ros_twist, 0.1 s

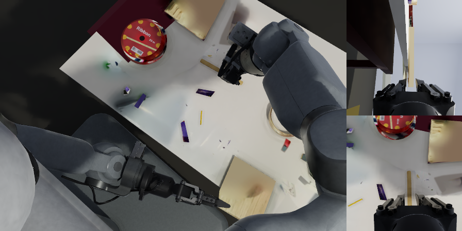R 499 -1 12, -5 30 -95, 98 20 1, 26. L 266 -205 6, 41 -91 0, 0 0 100, 22. Camera 131 -173 1210, 17 15 -97, 66 -75 0

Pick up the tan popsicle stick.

right_twist: {linear: {x: 0.000, y: 0.000, z: 0.000}, angular: {x: 0.00, y: 0.00, z: 0.00}}
right_gripper: {position: 0.026}
left_twist: {linear: {x: 0.004, y: 0.004, z: -0.010}, angular: {x: 0.00, y: 0.00, z: 0.00}}
left_gripper: {position: 0.003}
